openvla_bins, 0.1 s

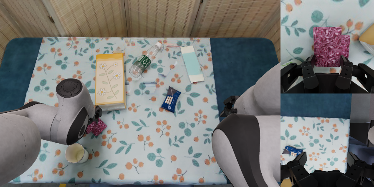R 248 106 570, 2 42 91, -1 91 -42, 85. L -209 137 829, -5 47 88, 68 -63 37, 53. Camera 870, -1 -40 -92

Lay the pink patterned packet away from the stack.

128 128 128 128 128 128 255 128 128 128 128 128 128 104
